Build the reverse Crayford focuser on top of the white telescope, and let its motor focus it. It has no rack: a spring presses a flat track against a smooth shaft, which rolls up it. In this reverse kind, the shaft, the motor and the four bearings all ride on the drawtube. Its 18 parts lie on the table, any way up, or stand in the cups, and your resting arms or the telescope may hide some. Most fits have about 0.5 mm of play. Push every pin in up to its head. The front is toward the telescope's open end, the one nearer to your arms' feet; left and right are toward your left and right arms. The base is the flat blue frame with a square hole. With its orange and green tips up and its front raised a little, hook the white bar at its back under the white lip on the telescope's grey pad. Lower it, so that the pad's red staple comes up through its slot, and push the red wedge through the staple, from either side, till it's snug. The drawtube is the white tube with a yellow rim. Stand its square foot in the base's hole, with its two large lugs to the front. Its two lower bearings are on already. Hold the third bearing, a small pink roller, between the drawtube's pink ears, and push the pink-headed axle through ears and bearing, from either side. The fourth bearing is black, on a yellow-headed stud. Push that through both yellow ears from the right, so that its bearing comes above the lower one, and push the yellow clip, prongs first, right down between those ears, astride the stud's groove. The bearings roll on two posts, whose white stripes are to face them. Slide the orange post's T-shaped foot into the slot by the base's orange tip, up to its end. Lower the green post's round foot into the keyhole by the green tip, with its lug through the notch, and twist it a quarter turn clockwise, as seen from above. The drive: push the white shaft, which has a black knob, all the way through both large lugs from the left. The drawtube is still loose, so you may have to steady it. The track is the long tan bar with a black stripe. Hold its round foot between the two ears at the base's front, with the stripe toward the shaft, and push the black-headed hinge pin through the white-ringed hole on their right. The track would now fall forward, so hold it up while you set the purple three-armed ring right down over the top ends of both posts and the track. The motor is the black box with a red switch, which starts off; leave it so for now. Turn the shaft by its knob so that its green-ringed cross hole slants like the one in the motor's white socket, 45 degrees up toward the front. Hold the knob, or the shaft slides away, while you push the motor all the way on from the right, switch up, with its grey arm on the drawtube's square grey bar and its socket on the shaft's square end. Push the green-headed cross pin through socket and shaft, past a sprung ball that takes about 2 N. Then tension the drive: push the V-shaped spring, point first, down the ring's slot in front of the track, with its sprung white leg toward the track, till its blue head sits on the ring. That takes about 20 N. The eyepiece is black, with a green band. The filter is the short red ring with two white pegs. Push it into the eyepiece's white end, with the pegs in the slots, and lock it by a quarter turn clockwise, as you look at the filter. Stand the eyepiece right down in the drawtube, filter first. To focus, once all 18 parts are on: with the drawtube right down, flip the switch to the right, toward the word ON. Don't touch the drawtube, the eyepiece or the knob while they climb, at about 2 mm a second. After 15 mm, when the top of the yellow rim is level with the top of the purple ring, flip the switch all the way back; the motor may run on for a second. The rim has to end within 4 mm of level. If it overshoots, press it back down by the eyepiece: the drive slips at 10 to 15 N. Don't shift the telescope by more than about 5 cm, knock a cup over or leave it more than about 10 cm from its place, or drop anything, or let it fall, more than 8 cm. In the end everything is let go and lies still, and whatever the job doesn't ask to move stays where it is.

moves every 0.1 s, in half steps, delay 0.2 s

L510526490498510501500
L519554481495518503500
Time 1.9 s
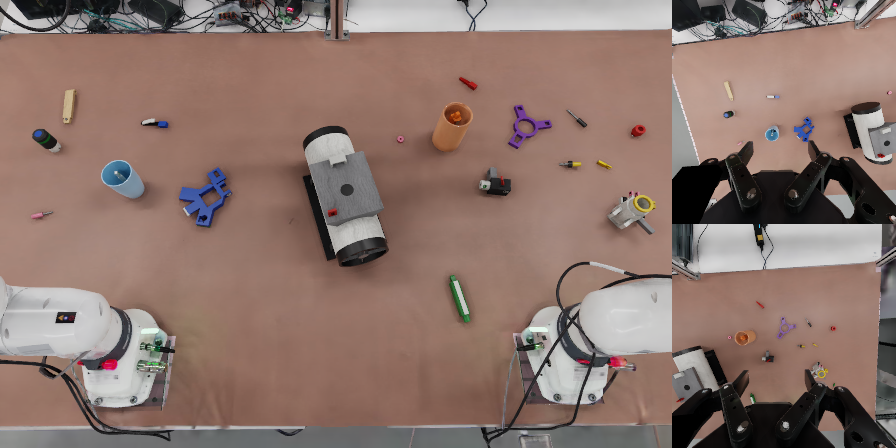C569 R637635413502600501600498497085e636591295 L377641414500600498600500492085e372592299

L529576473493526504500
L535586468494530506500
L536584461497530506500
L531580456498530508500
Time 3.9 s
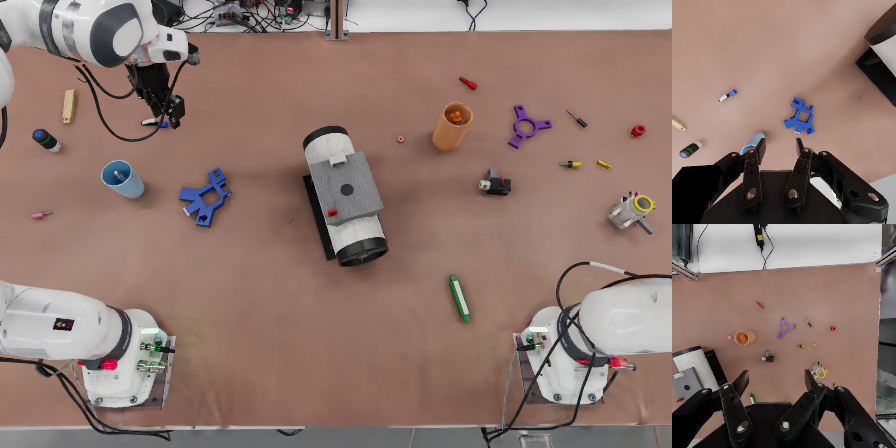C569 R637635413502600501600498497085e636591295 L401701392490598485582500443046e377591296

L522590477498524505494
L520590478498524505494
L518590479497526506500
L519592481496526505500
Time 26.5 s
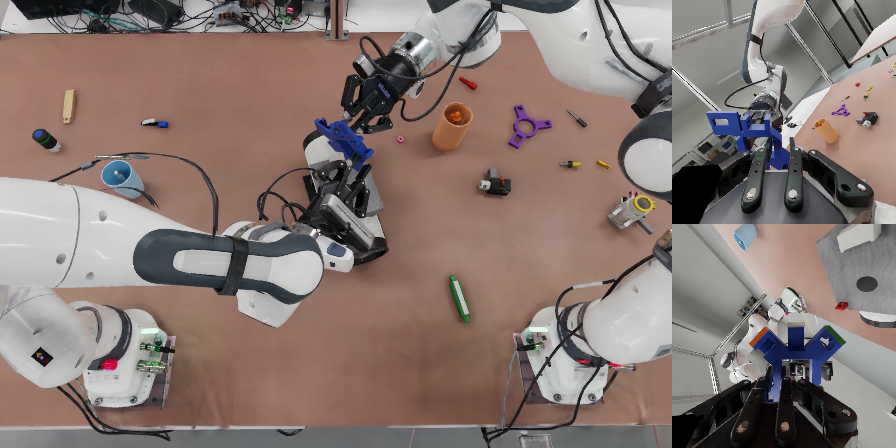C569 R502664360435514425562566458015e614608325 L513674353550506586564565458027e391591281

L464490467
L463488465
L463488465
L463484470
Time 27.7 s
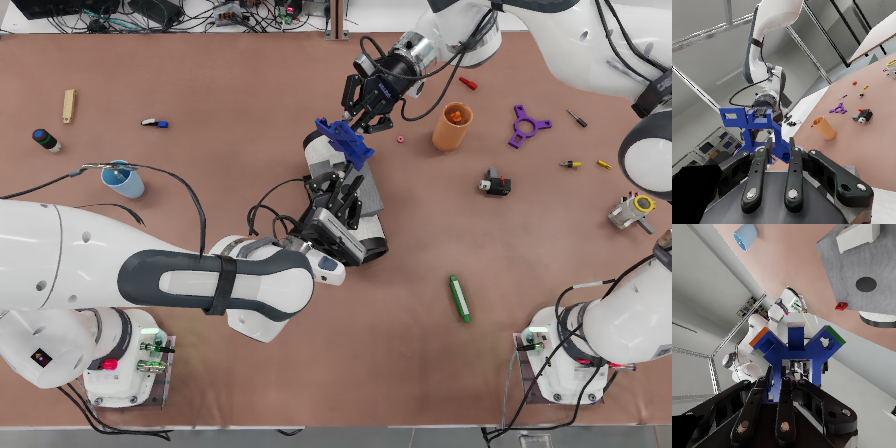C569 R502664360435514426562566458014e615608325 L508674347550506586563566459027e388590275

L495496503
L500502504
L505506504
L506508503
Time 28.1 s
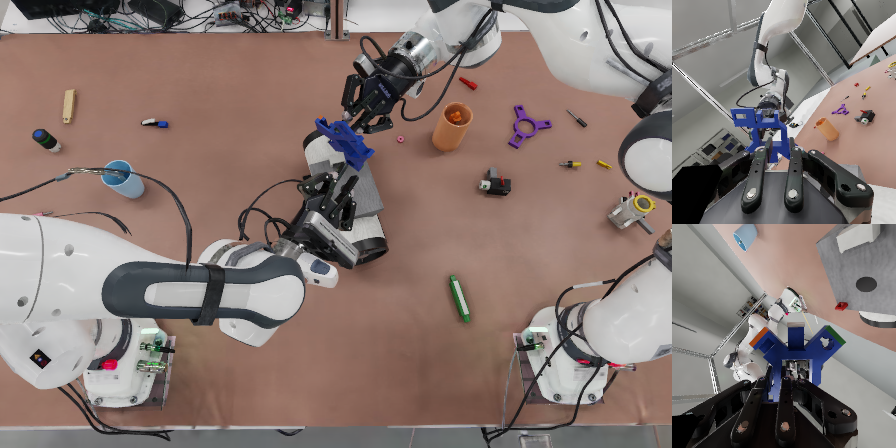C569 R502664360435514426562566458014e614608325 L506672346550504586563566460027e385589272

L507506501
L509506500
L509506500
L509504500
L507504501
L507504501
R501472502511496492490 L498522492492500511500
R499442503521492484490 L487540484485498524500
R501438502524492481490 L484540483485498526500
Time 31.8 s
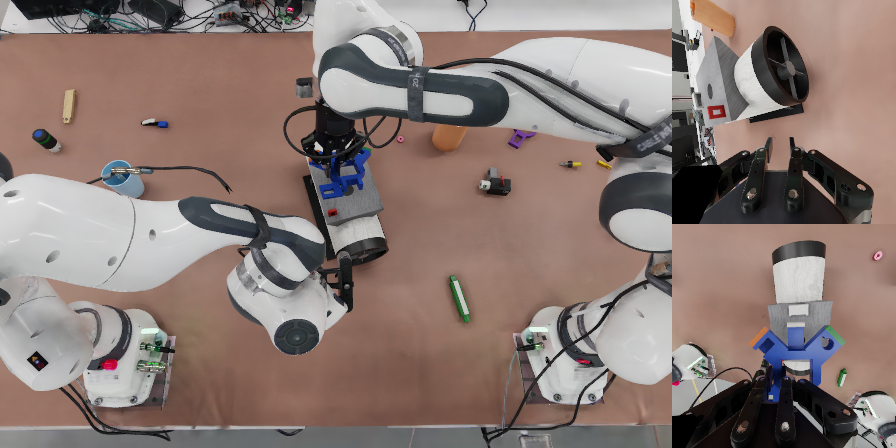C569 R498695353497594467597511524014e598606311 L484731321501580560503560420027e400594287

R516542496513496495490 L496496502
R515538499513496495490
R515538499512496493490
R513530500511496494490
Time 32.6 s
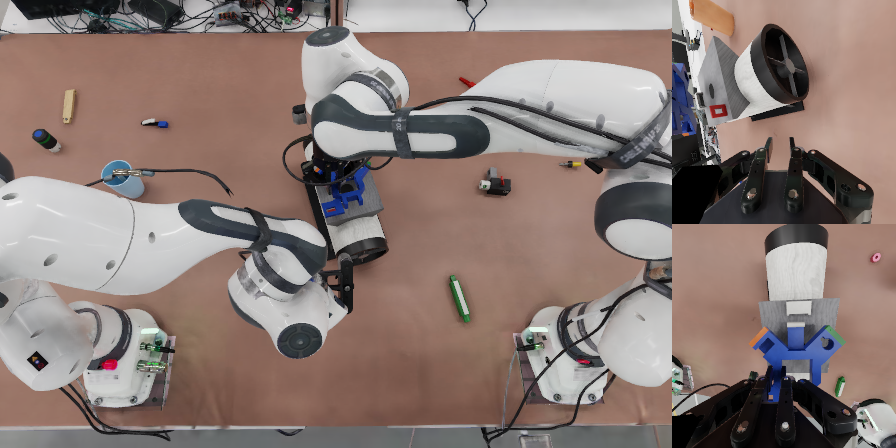C569 R499705350503596473596504527014e596607309 L484730321499579561501561421027e400594287

R512524501510496497490
R512524501512496496490
R511520503510496497490
R511514503508498498490
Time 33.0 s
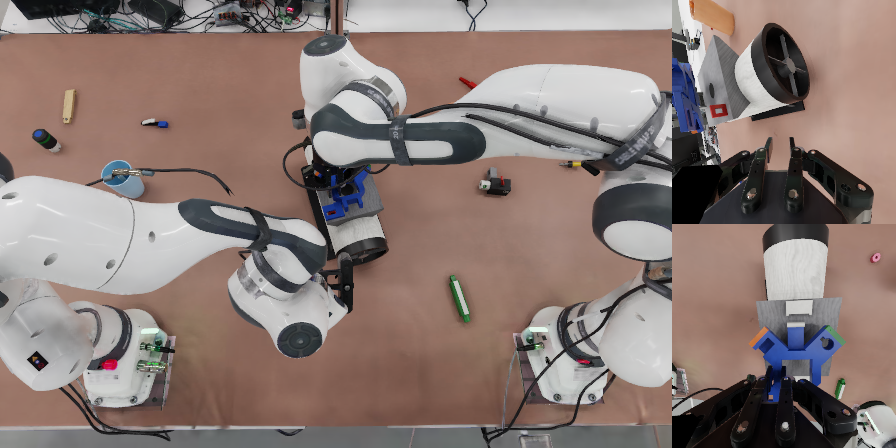C569 R499708350505597475596502527014e596607309 L484730321499579561502561421027e400594287

R510508506507498501490
R511504508507498501490
R513504507507498501490
R513502507506496499490
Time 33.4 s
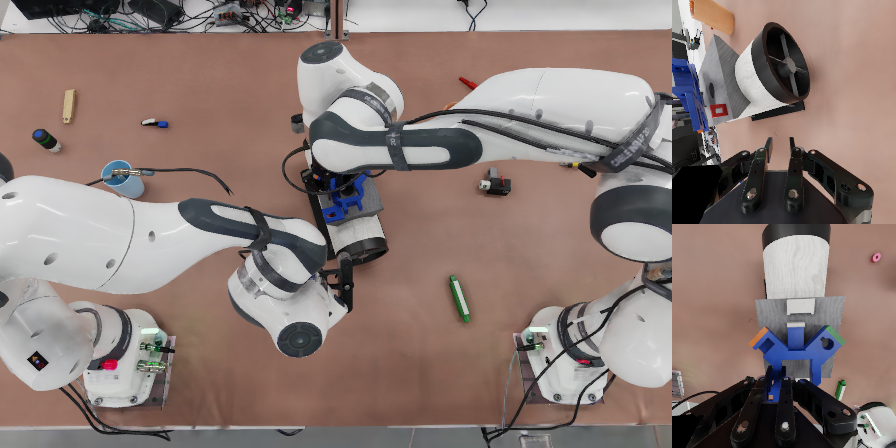C569 R499710349506597476596501527014e595607309 L483730321499579561502561421027e400594287

R514502504506498499490
R512498501
R508494498
R508492498
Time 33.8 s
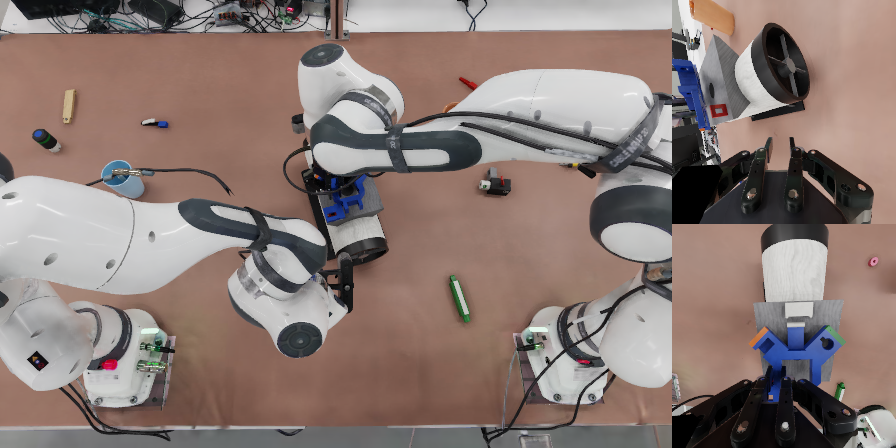C569 R499711350506597478596500528014e595607309 L484730321499579561501561421027e400594287

R506492499
R504494500
hold
hold
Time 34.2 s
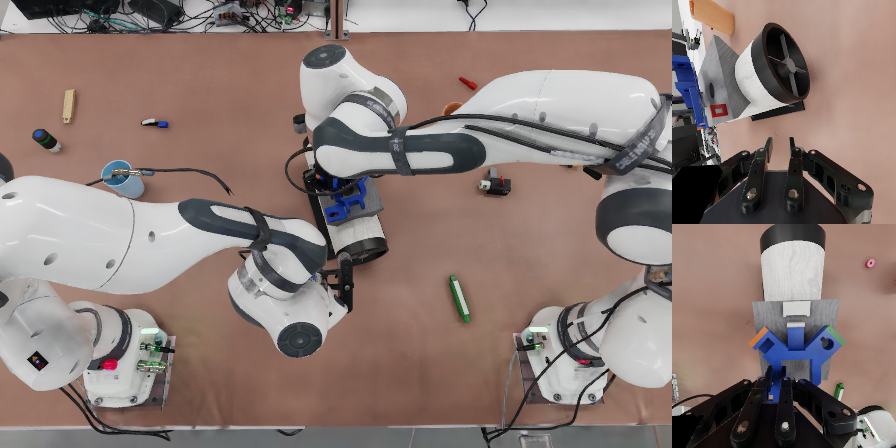C569 R501710350506598479596500528014e596606308 L484730321499579561502561421027e400594287

R497504499
R496504500
R496502500
R496502500
R496502502
R496502500
R496502500
R496502500
R496502500
R496502500
R496502502
R496502502
R496502502
R496502502
R496500502
R496500502
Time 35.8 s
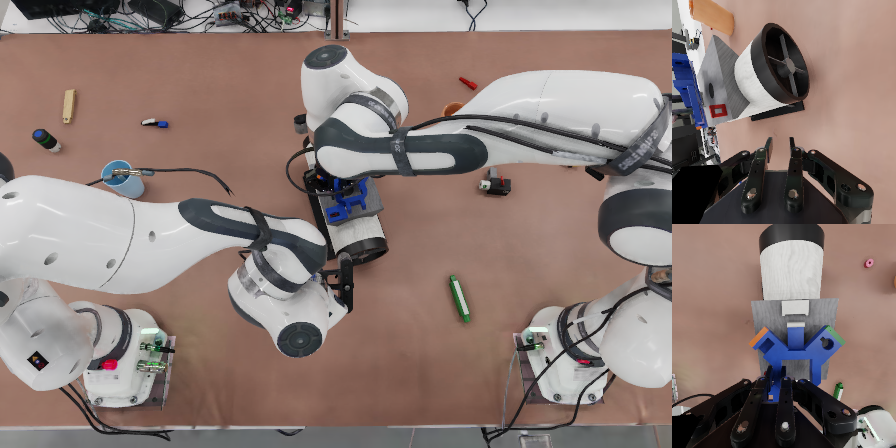C569 R501710350506598479596500528015e596606307 L484730321499579561502561421027e400594287

R496498502
hold
hold
hold
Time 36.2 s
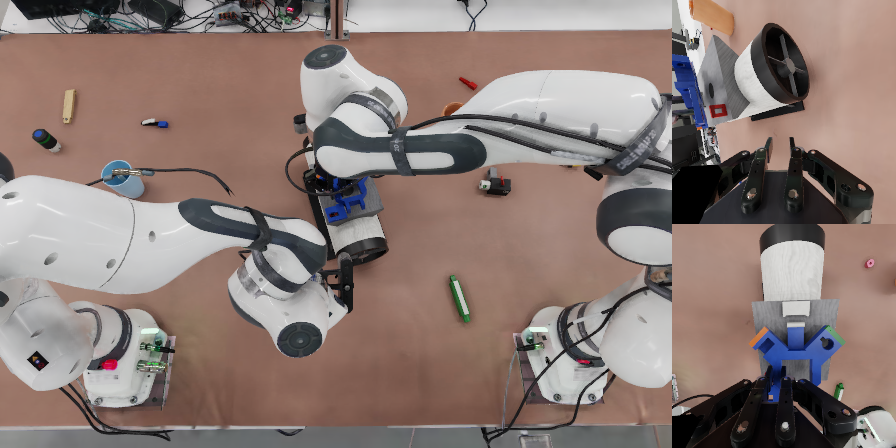C569 R500710350506598479596500528015e596606308 L484730321499579561502561421027e400594287

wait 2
R502502499
R501506502
R500508504
R499510507
R498508510
R498506513
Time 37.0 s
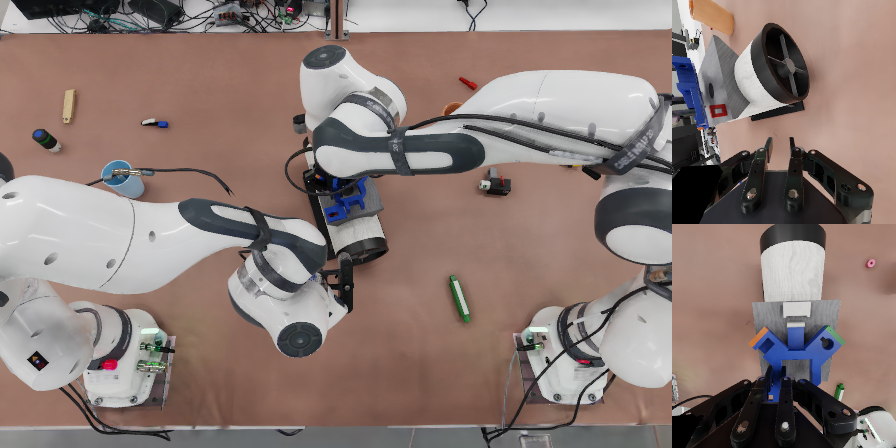C569 R500711350506598479596500528015e596606308 L484730321499579561502561421027e400594287

R499504514
R500502516
R502502517
R505502518
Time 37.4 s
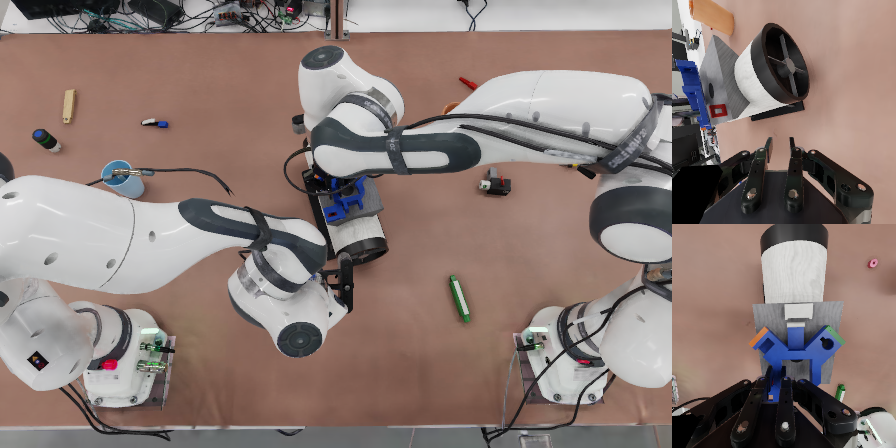C569 R499712351506598479596500528015e595607309 L484730321499579561502561421027e400594287

R506502515
R505502513
R501500511
R499500512
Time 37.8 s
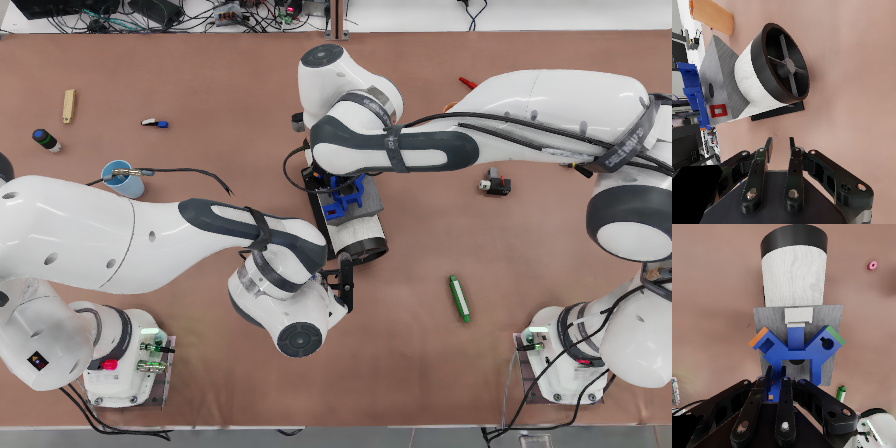C569 R499712352506598479596500527015e594608309 L484730321499579561502561421027e400594287

R499502512
R499502514
R500502516
R500502521
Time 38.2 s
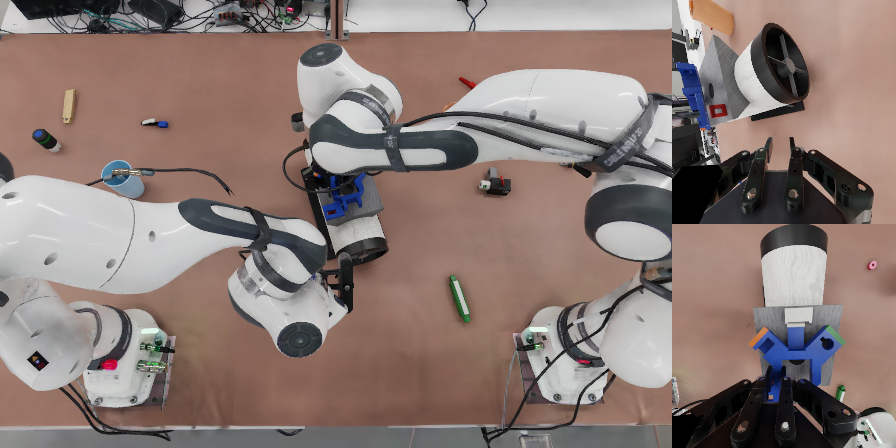C569 R499712352506598479596500527014e594608309 L484730321499579561502561421027e400594287

R499504523
R498504526504498503490
R498508526509498504490
R498514526515498508490
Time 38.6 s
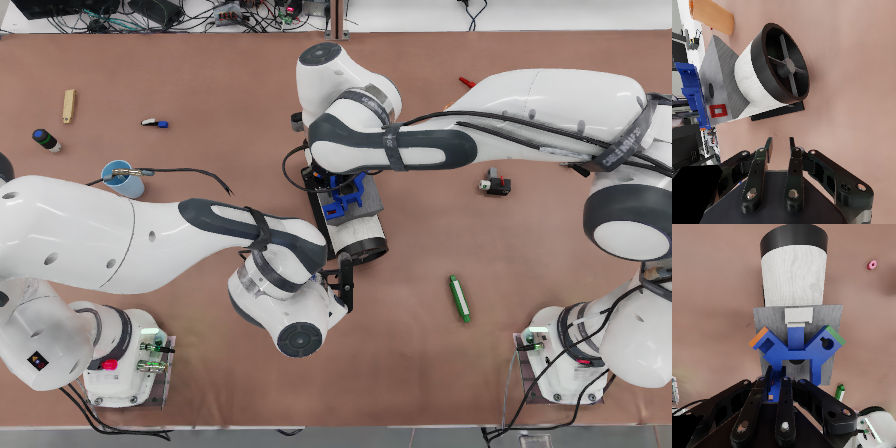C569 R499712352507597478596500527014e594608310 L484730321499579561502561421027e400594287

R498518526523498508490
R499520523526498511490
R502522524529498512490
R504524525529498512490
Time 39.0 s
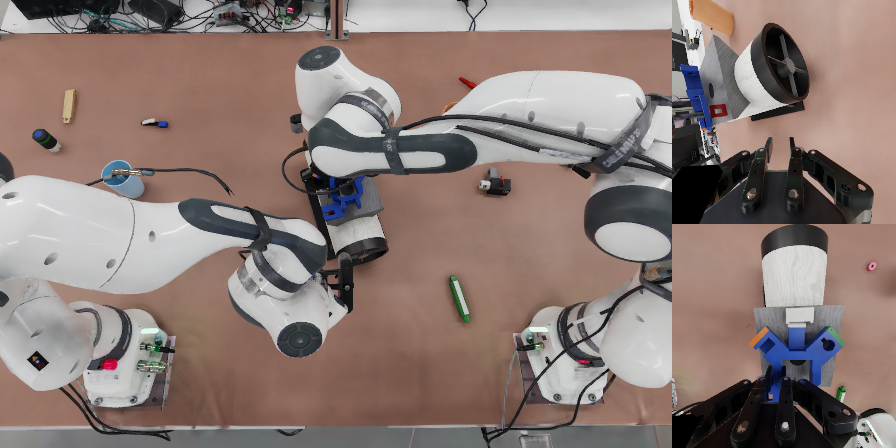C569 R498712352506598481596499527015e594608309 L484730321499579561502561421027e400594287

R505528522531498511490
R507532521531498511490
R506532520524498510490
R506532520515498508490
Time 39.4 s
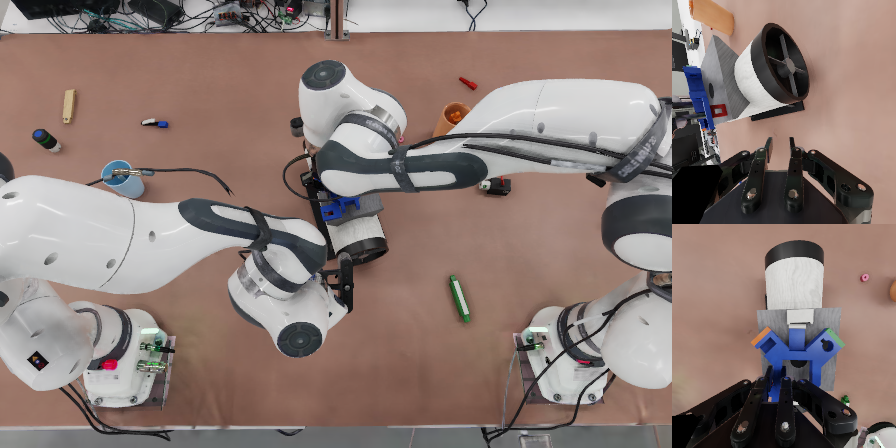C569 R498713352503600492596499528015e596605305 L484730321499579561502561421027e400594287

R508532519510498506490
R508532519507498505490
R508532519506498503490
R508532519506498503490
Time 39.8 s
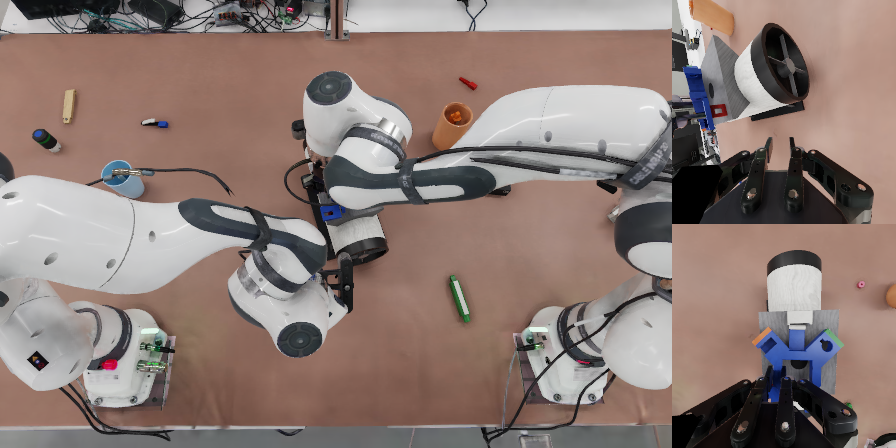C569 R498713352501600498596500528015e598603303 L484730321499579561502561421027e400594287

R508532519506498503490
R508532519506498503490
R508532519506498503490
R508532519506498503490
R508532519506498503490
R508532519506498503490
R508532519506498503490
R507526517498498501490
R505520513493498499490
R502514512485498497490
R501508511477498494490
R499502507472498495490
R497496506470500495490
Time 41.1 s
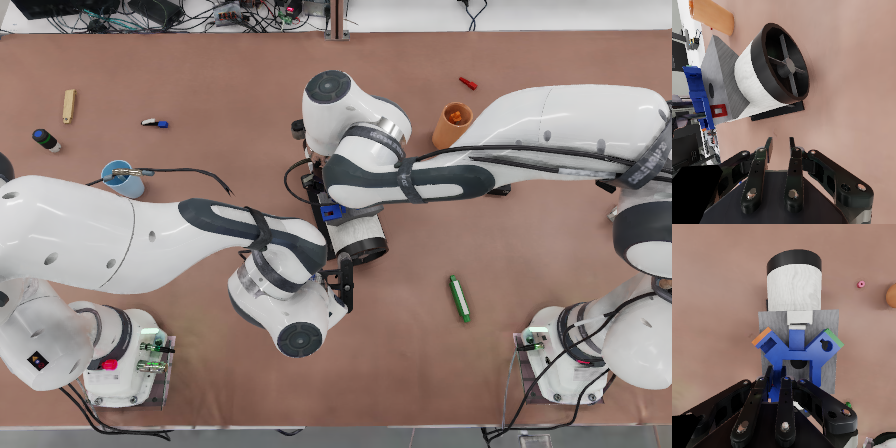C569 R498713352502600496596499528015e597604304 L484730321499579561502561421027e400594287

R500498504473500496490
R504498500478498498490
R508502494484498500490
R511502487488498502490
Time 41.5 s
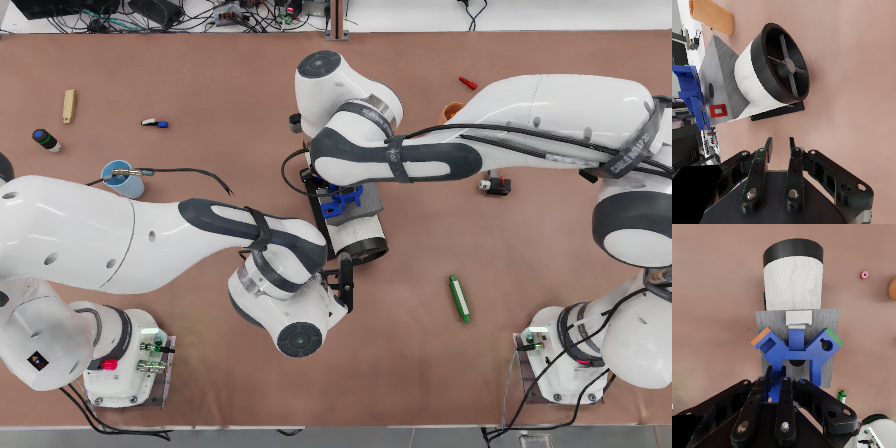C569 R498711353506599485596498527015e595607307 L484730321499579561502561421027e400594287

R512502484490498503490
R514500479490498503490
R515496474490498503490
R514496472490498503490
R514496472490498503490
R515496474490498503490
R516496475490498503490
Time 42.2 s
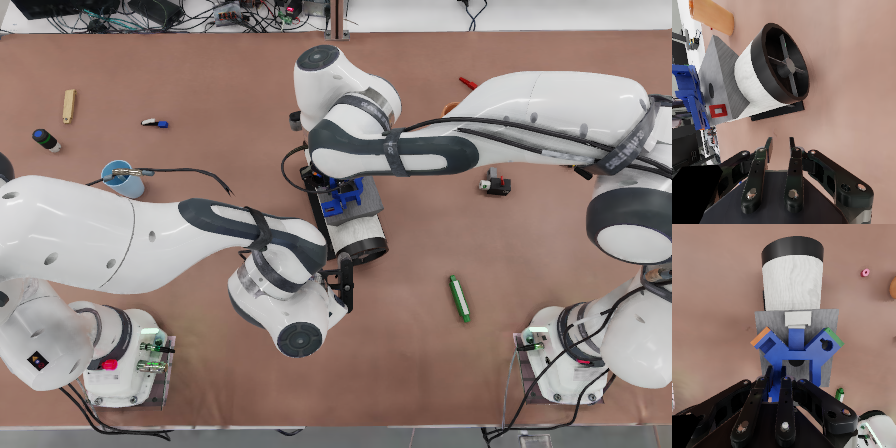C569 R498711353507598483596498528015e594608309 L484730321499579561502561421027e400594287

R517496477490498503490
R517496482494498501490
R516496487
R510496493
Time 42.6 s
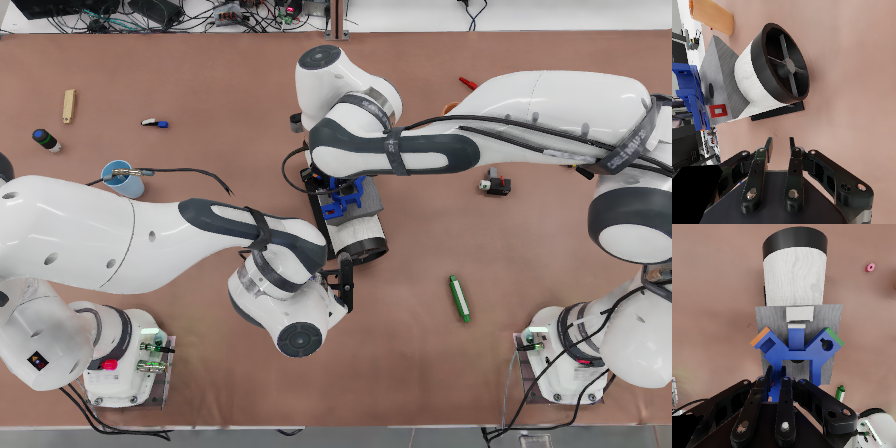C569 R499711351506598480596500528015e595607308 L484730321499579561502561421027e400594287

R505496497
R499496503
R497496506
R495498507
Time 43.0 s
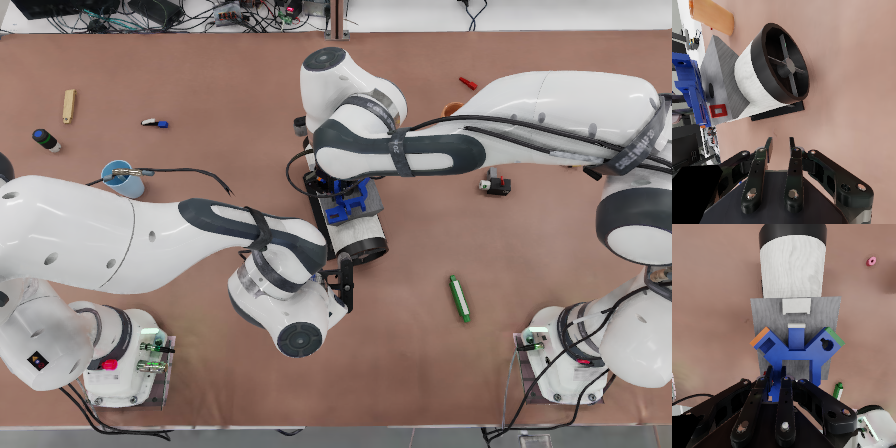C569 R501711349507597479596500529015e596606308 L484730321499579561502561421027e400594287

R494498506
R496498505
R496498505
R496500505
R496500505
R496500505
R495502503504498503490
R496506502505498502490
R496510502507496501490
R501512502509496500490
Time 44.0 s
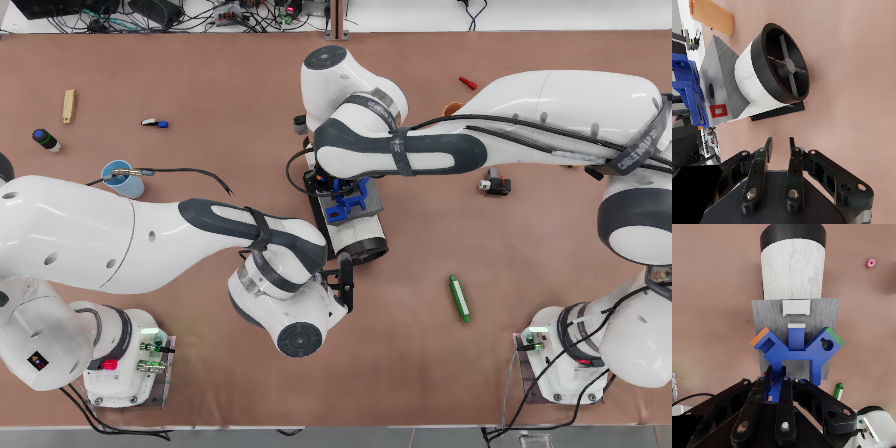C569 R500710350505598480596501529015e596606308 L484730321499579561501561421027e400594287

R501514506508496498490
R504514512508496498490
R503512514507496496490
R502514517505496497490
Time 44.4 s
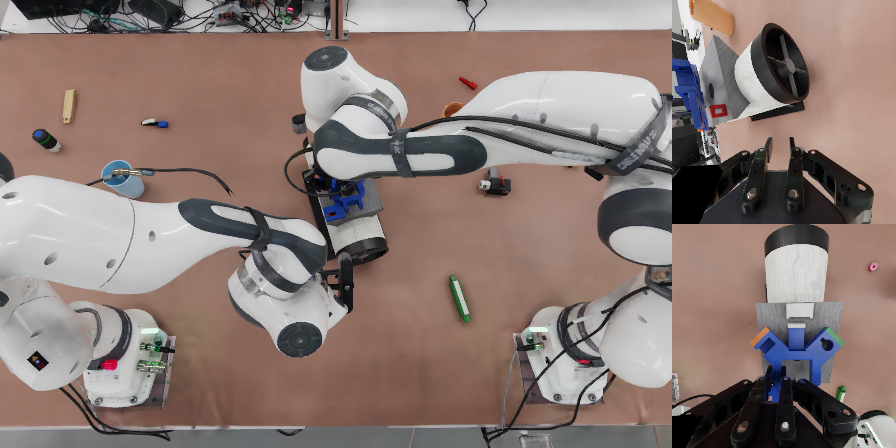C569 R499710350504598481596502529015e596606308 L484730321499579561501561421027e400594287

R501514518505498497490
R499514519505498497490
R498514517
R498514517
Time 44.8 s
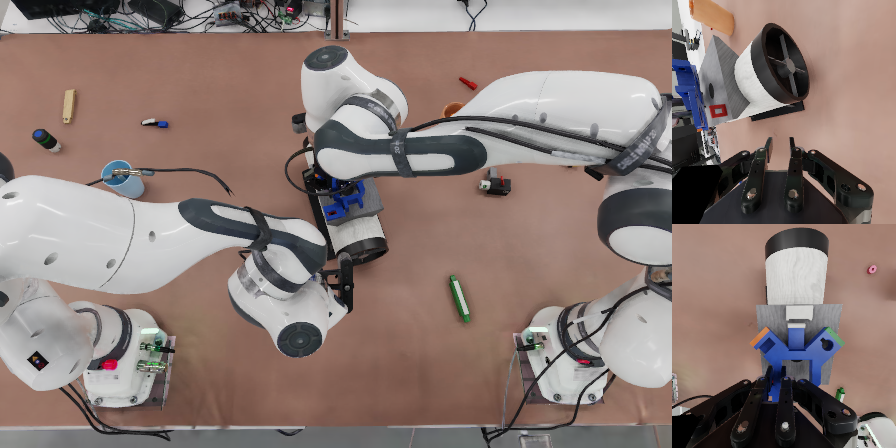C569 R499711351504598481595502530015e596606308 L484730321499579561501561421027e400594287

R501514518
R502514517
R501514518
R501512518
R497512520
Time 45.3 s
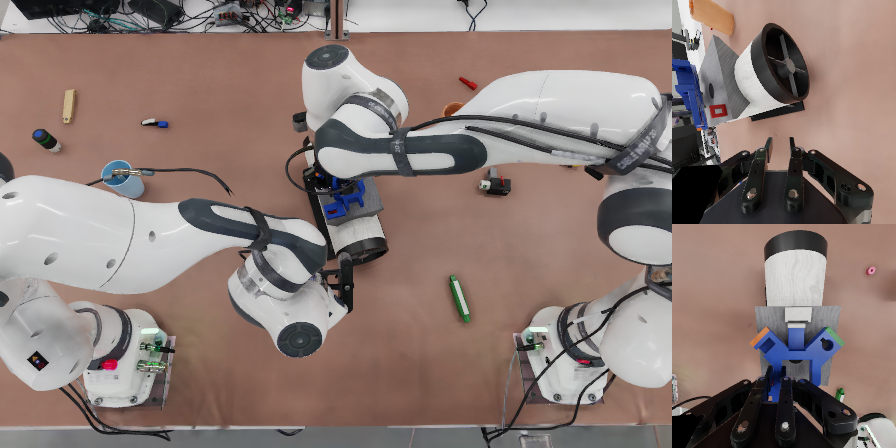C569 R500711352504598482595502530015e596606308 L484730321499579561501561421027e400594287

R493512522
R493514524505498497490
R493516524505498497490
R493522522511498499490
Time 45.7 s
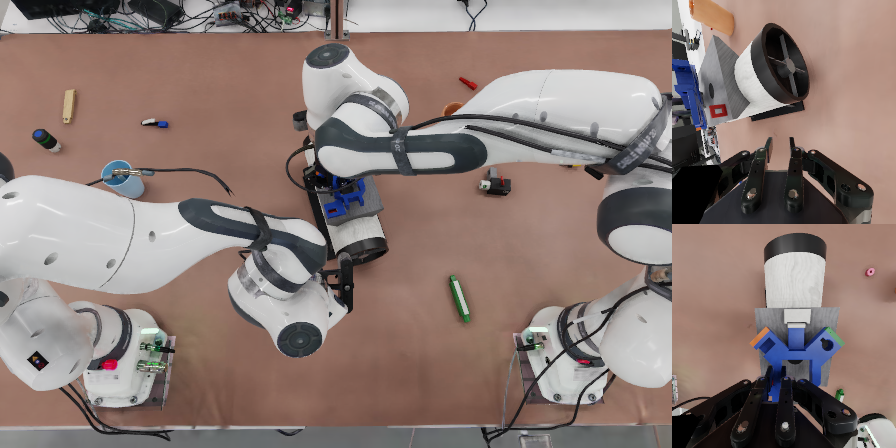C569 R500710353504598482595502530015e596606308 L484730321499579561501561421027e400594287

R494526519516498500490
R496528518522498502490
R495528512526500502490
R498524505527500504490
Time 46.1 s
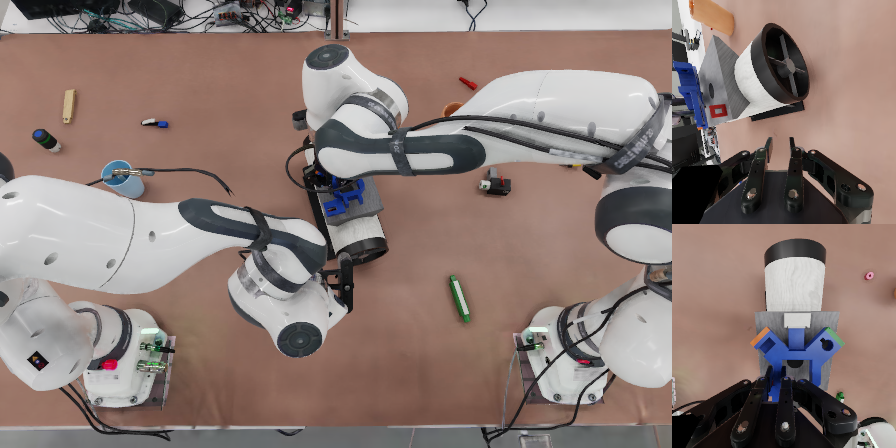C569 R499712354503599484595501530015e596606308 L484730321499579561501561421027e400594287

R502522499528500505490
R502526499528500505490
R503530496528502505490
R503530496522502502490
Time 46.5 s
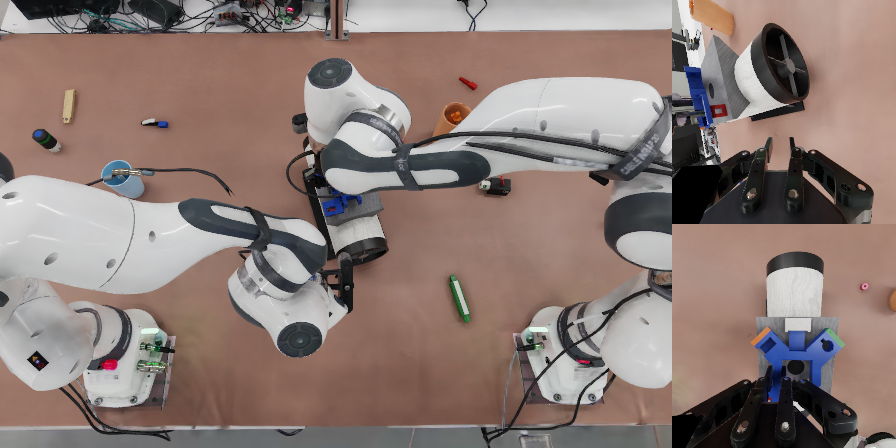C569 R499713355501600494595501531015e597604306 L484730321499579561501561421027e400594287

R503530496514500501490
R502530495509500500490
R502530495506500499490
R503530494505500497490
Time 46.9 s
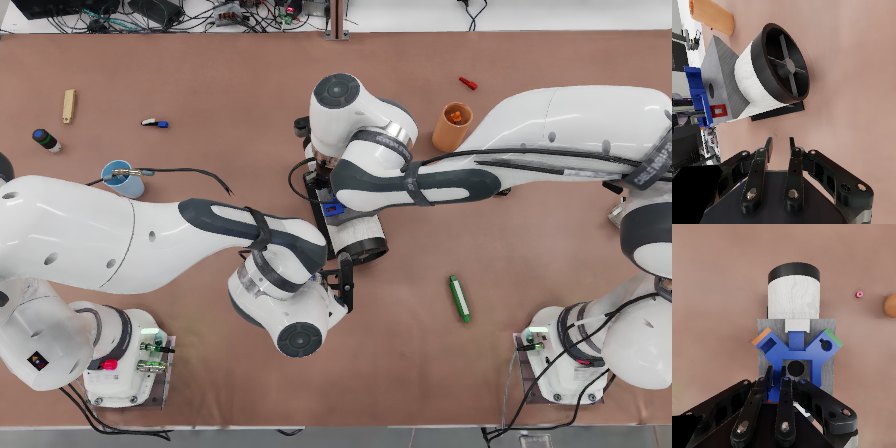C569 R499713355498600503595501531015e599602303 L484730321499579561501561421027e400594287

R503530494
R503530494
R503530494
R503530494
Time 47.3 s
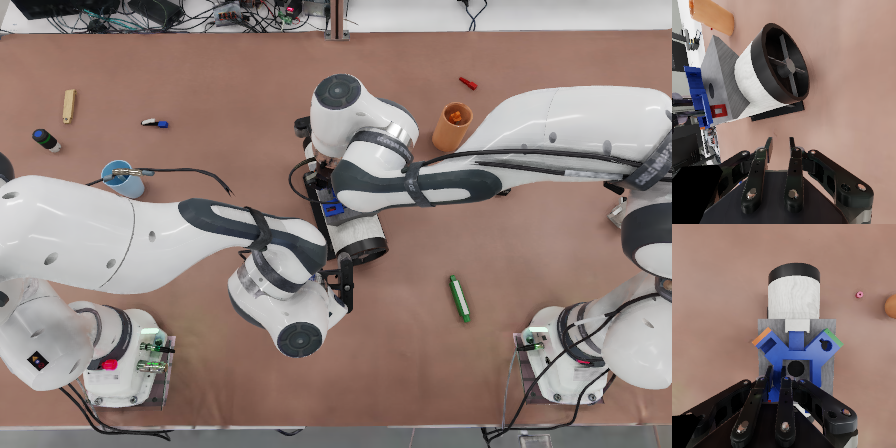C569 R499713355498600503595501531015e599602302 L484730321499579561501561421027e400594287

R503530494
R503530494
R503530494
R503530494
R503522496499500498490
R501516497496500497490
R500508500494498497490
R498502501491498496490
R500496500489498497490
R499492498487498498490
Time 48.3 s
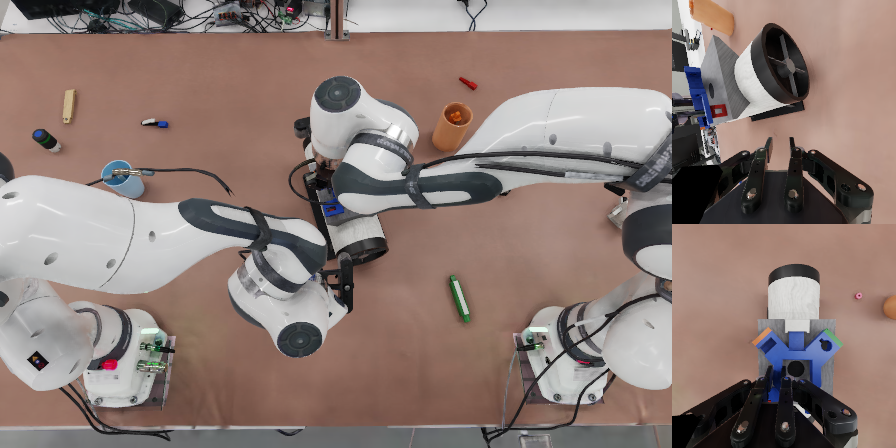C569 R499713356498600504595500531015e599602302 L484730321499579561501561421027e400594287

R499492494487498498490
R501494488490498498490
R501496488492500498490
R501494486493500499490
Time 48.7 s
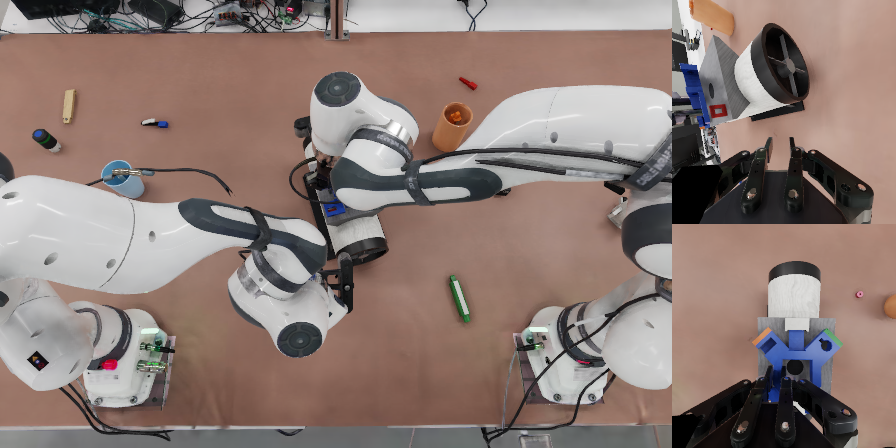C569 R499713355499600501595501532015e599602302 L484730321499579561501561421027e400594287

R503494480493500499490
R504494478493500499490
R506490474493500499490
R508488468493500499490
R510486468493500499490
R508486468495500498490
R508488473
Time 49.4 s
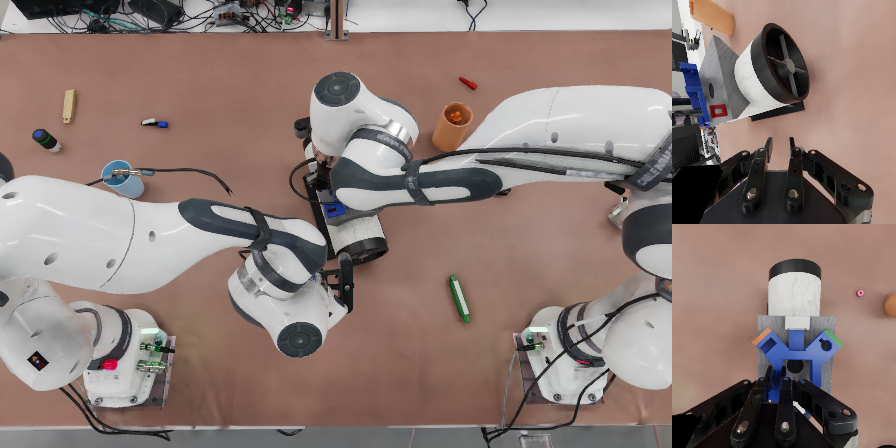C569 R499713354499600501595500532015e599602302 L484730321499579561501561421027e400594287

R507488480
R508488485
R510488488
R510488488
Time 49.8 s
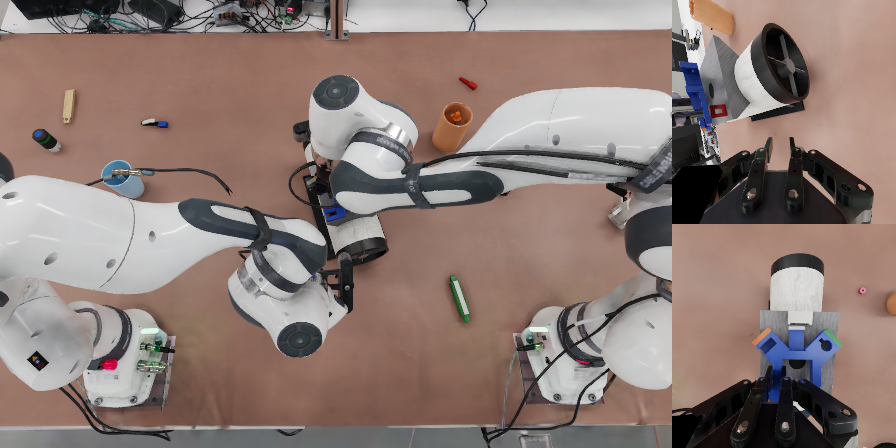C569 R499712352500600500594501533015e600601302 L484730321499579561501561421027e400594287

R507490492
R504494495
hold
hold
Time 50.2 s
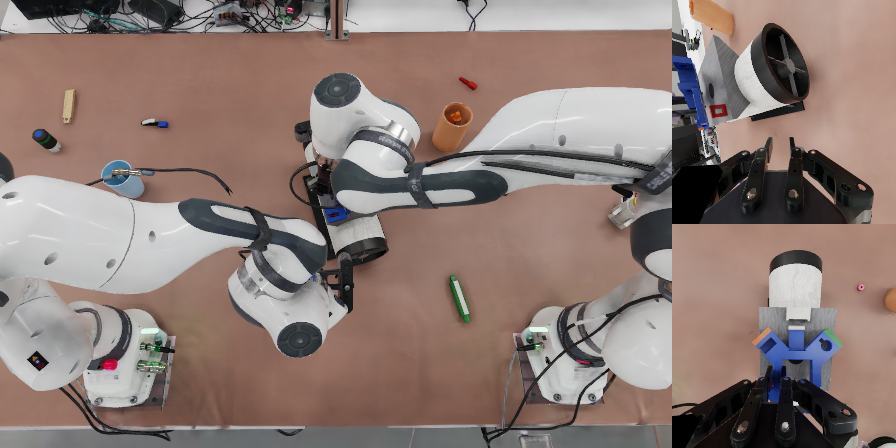C569 R500711350500600499595500532015e600601301 L484730321499579561501561421027e400594287

R499504503
R499504503
R497502504
R497502504
R497502504
R496502502
R496502502
R496502500
R496502500
R496504502
R495506503
R495508507
R493510508
R492510511
R490510515
R488508516
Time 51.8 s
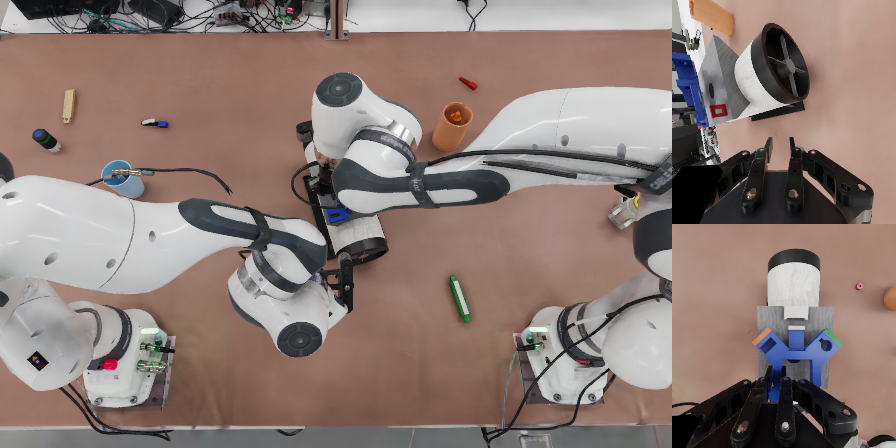C569 R501711351500600498595500532015e601601301 L484730321499579561502561421027e400594287

R485508519
R483506518
R482504517
R483504516
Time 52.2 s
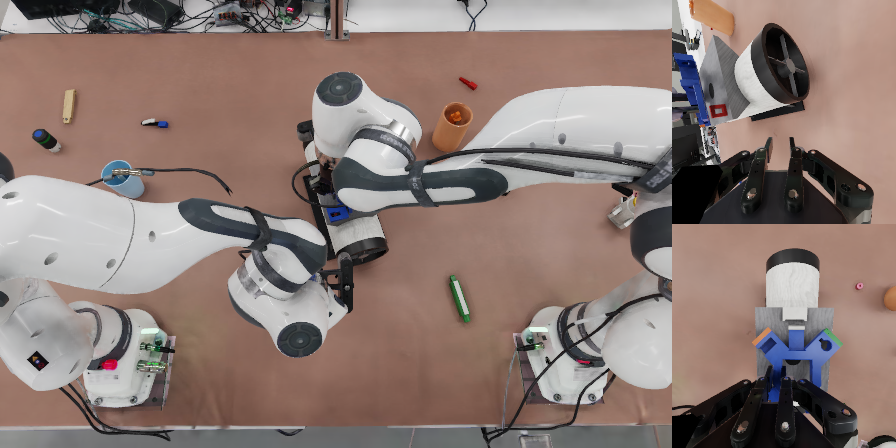C569 R501712351500600498595500531015e600601302 L484730321499579561502561421027e400594287

R486504517
R491504516
R494502514
R494502514
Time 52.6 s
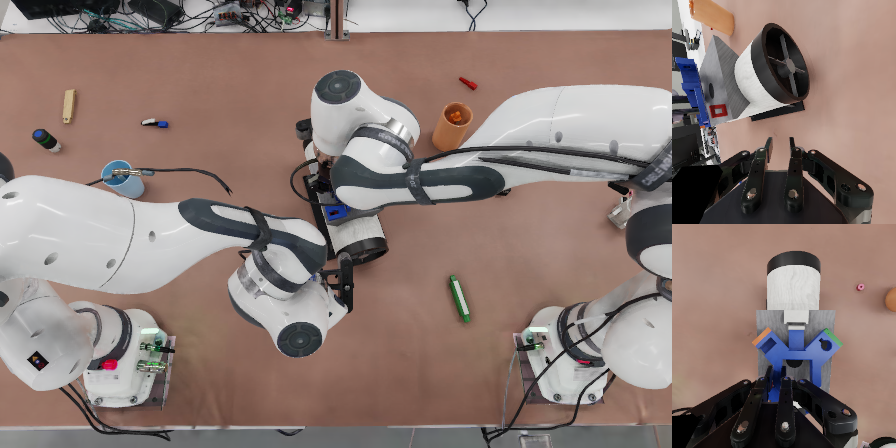C569 R500712352500600498595501531015e600601302 L484730321499579561502561421027e400594287

R493502513
R490502515
R486504517
R485504519
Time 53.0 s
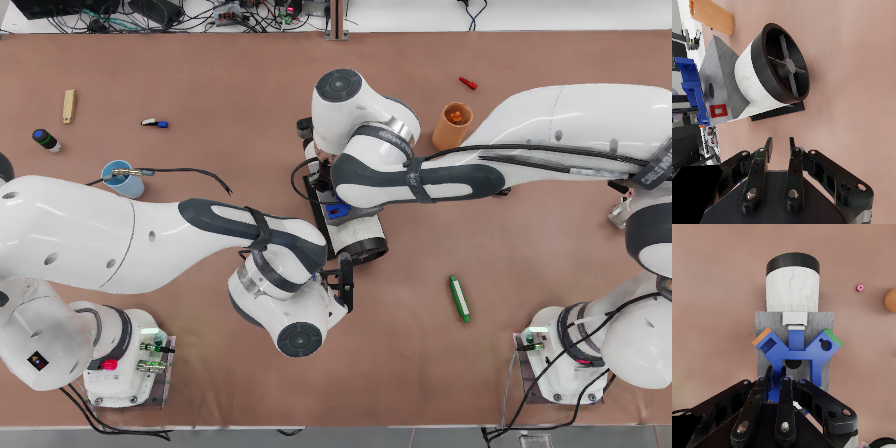C569 R501712353500600498595501531015e600601302 L484730321499579561502561421027e400594287

R485506522
R485510522508498502490
R486514521514498504490
R486518521520498507490
R486522521526498506490
R490522519529496507490
R492524518532494508490
R493528517532494508490
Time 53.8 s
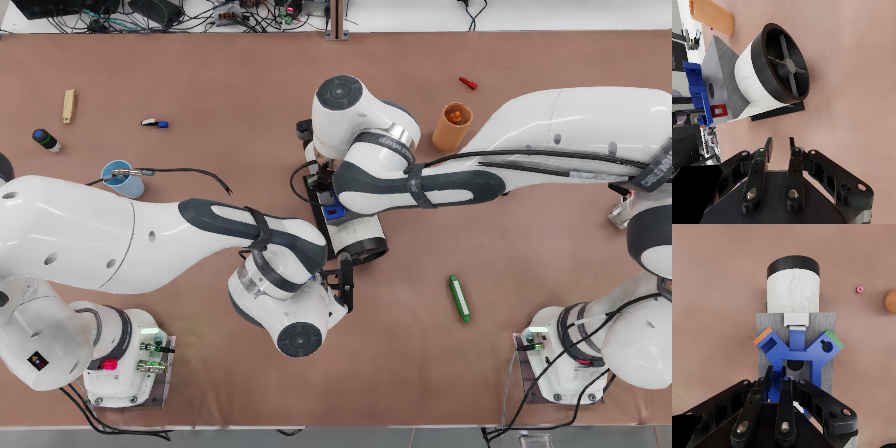C569 R500713353498600502595501530015e600601302 L484730321499579561502561421027e400594287

R492532515532494508490
R494532514524494507490
R494532514516494505490
R494532514511494503490
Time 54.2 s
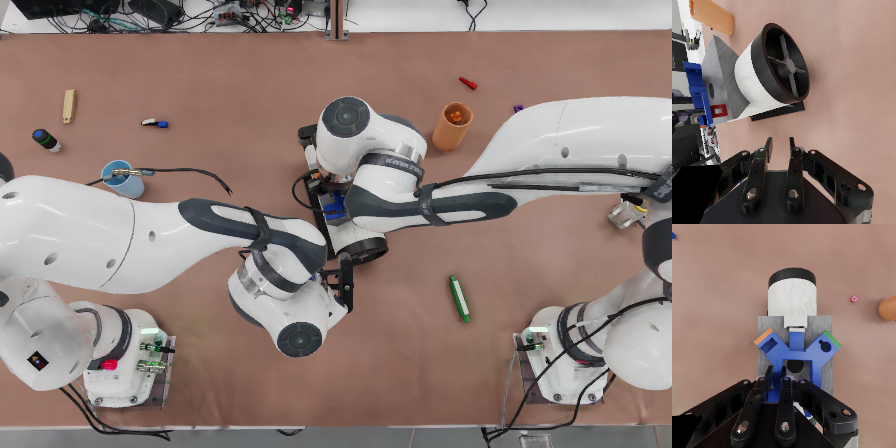C569 R500713353495599515595500530015e602599299 L484730321499579561502561421027e400594287

R494532514509496500490
R494532514509496500490
R494532514509496500490
R494532514507494501490
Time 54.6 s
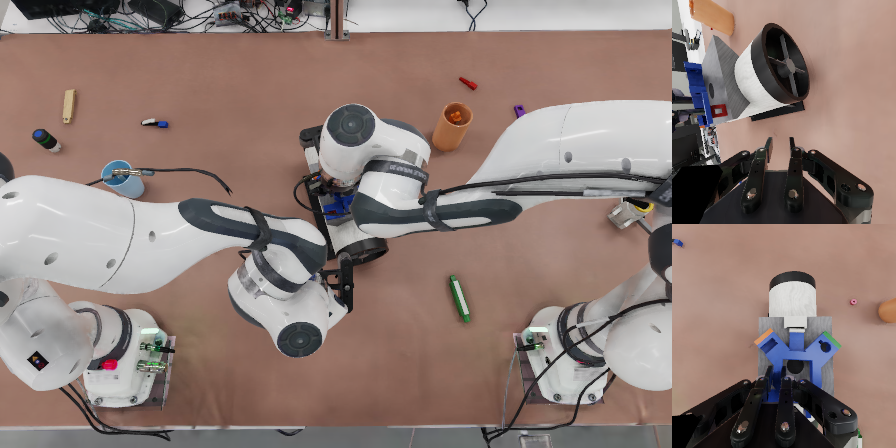C569 R500713354494598516595501530015e603599298 L484730321499579561502561421027e400594287

R494532514507494501490
R494532514507494501490
R494532514507494501490
R494532514507494501490
R494532514507494501490
R494532514507494501490
R495526512504494498490
R496518509501492497490
R495512507498492496490
R497506506495490496490
R497502504493490495490
R496496502491492496490
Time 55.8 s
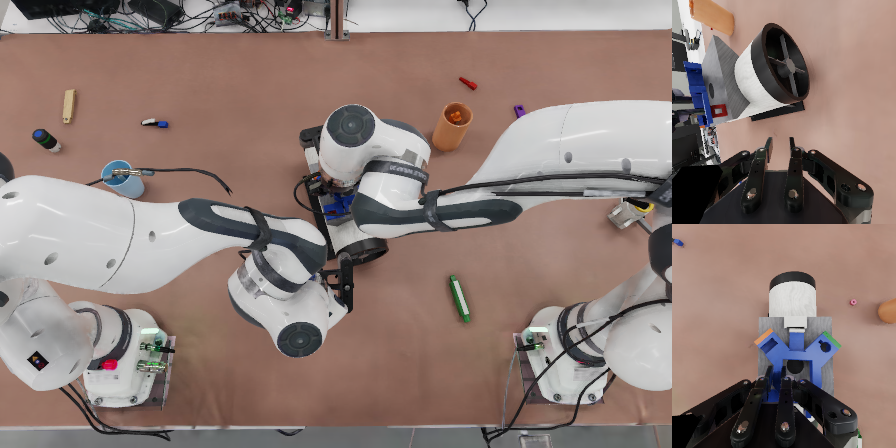C569 R500713353494598516595501531015e603599298 L484730321499579561502561421027e400594287

R495494496493494495490
R495494491494496497490
R494496492
R497494490
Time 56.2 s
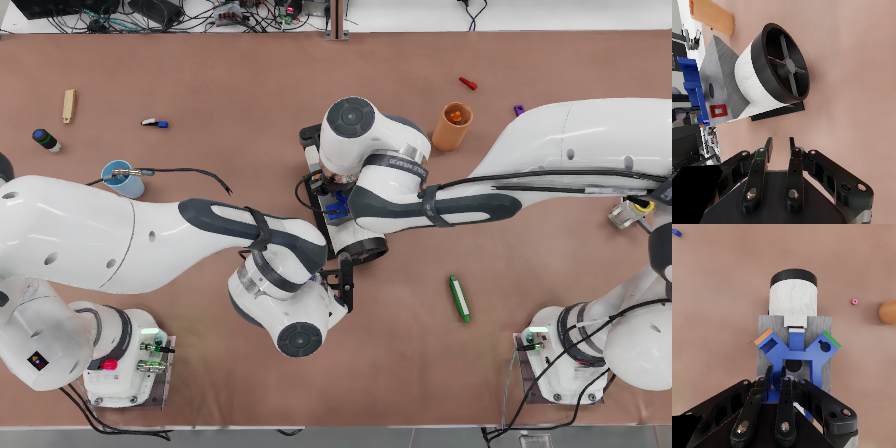C569 R500712353495599513594500533015e603599298 L484730321499579561502561421027e400594287

R499492489
R500492491
R500492491
R501492493
